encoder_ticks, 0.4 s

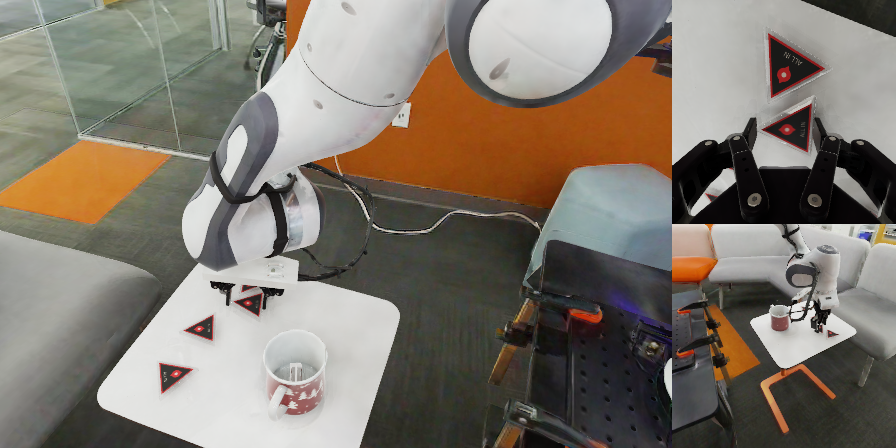R joints 12 68 -15 -91 46 160 28, 654 -37 17, 13 6 -99, -90 -42 -14, 61. Camera 312 412 632, 29 -73 -61, -91 -40 5
2188,2816,1882,1012,2571,3865,2361,61

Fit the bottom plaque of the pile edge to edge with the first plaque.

2178,2813,1881,1009,2572,3862,2348,21
